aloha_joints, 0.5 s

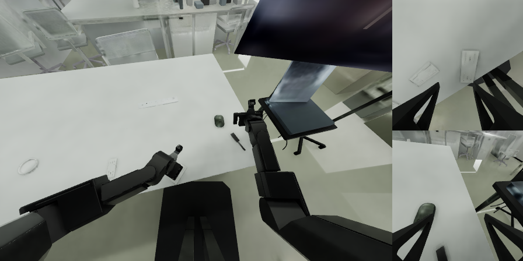R joints -6 8 1 -86 1 1 34, 613 -262 146, 85 -8 -51, 0 -99 15, 99. L joints 7 -33 -63 110 25 33 -83, 316 141 70, 1 1 -100, -50 -87 -1, 67. Torso joints 20. Base. Camera 218 22 650, 49 -1 -87, 0 -100 1
[0.123, -0.579, -1.092, 1.925, 0.432, 0.580, -1.443, 0.67, -0.108, 0.138, 0.009, -1.504, 0.016, 0.009, 0.586, 0.99, 0.020, 0.000, 0.000, 0.000]

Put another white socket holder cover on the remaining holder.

[0.188, -0.569, -1.187, 1.925, 0.452, 0.628, -1.434, 0.68, -0.108, 0.138, 0.009, -1.504, 0.016, 0.009, 0.586, 0.99, 0.020, 0.000, 0.000, 0.000]
